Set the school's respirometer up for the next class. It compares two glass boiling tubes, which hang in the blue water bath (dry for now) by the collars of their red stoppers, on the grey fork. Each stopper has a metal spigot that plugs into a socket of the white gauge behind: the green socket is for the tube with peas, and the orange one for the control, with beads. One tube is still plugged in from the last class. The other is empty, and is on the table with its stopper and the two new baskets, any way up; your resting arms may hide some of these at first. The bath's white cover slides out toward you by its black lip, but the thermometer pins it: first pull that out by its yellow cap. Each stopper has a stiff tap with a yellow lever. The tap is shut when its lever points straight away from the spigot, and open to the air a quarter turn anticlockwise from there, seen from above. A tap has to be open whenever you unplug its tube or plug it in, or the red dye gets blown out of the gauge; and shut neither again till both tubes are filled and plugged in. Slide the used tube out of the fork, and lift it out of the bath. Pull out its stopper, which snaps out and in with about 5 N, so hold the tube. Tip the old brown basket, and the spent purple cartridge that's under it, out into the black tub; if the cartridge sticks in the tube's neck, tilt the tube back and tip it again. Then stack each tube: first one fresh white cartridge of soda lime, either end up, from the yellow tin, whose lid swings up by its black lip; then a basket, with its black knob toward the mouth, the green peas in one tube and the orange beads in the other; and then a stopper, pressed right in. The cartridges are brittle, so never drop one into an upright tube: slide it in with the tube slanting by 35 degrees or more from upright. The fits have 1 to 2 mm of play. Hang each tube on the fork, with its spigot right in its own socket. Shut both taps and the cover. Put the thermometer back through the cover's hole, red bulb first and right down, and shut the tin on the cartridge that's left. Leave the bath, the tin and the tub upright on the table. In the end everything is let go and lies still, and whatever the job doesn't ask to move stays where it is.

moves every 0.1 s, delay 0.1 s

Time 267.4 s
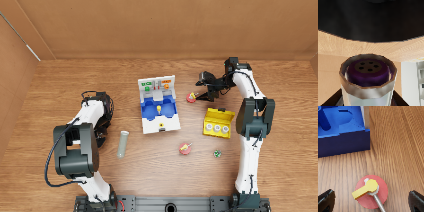C563 R544709378421562504507501600078 L407703320426564479528501404039

L502511486508496474490
L505512487509498472490
L508513488510498471490
L510513489511498470490
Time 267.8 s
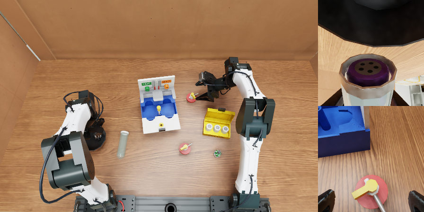C563 R544709378421562504507501600078 L403705318443580482536505407039

L512512491512498470490
L514512492514498471490
L516510495515499472490
L517509496516499473490
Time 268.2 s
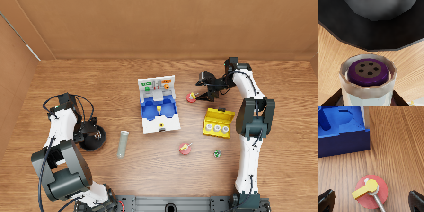C563 R544709378421562504507501600078 L403707315465593490543506410039

L518508498516499474490
L518507499517498474490
L519506500518498474490
L520505501520497473490
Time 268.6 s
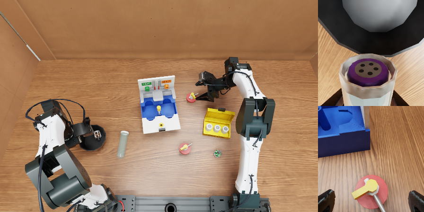C563 R544709378421562504507501600078 L403708314486599501550508413039

L521505502520497473490
L522505503521497474490
L523504504521497474490
L524503504520497474490
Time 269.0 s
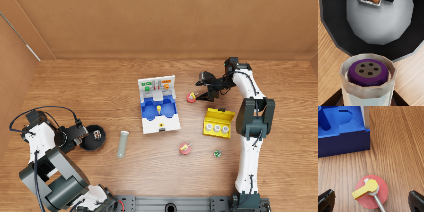C563 R544709378421562504507501600078 L404710312504599513557509418039

L524497506521496475490
L525495506521496475490
L525492506522495474490
L524489507523495475490
